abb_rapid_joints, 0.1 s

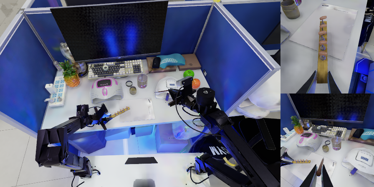R joints 23 53 56 -19 -12 5, 303 -137 316, 77 56 -30, 53 -83 -16, 6. L joints 3 86 33 -6 47 53, 302 196 48, 39 -71 -58, -88 -48 -1, 17. Camera -103 26 886, 57 -2 -82, -3 -100 0
T_ROB_R: MoveAbsJ [23.1,53.4,56.0,-18.8,-12.4,5.1], vmax, fine, tool0;
T_ROB_R: g_MoveTo 6.0;
T_ROB_L: MoveAbsJ [3.1,85.7,33.0,-5.5,47.0,52.5], vmax, fine, tool0;
T_ROB_L: g_MoveTo 17.0;

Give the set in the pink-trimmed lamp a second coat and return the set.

T_ROB_R: g_MoveTo 0.0;
T_ROB_L: MoveAbsJ [9.5,84.0,30.7,-5.2,46.8,52.2], vmax, fine, tool0;
T_ROB_L: g_MoveTo 0.0;
